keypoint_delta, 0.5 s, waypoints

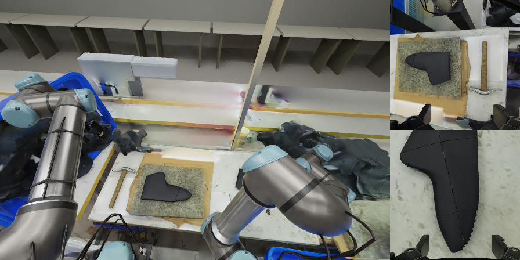R 531 901 448, -17 98 5, 28 0 96, 87. L -430 595 475, 32 95 -2, -94 33 6, 87. Camera 986, 2 73 68, 100 -2 0

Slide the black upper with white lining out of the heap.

R484576500499500495501500504 L500500500496501501504498500
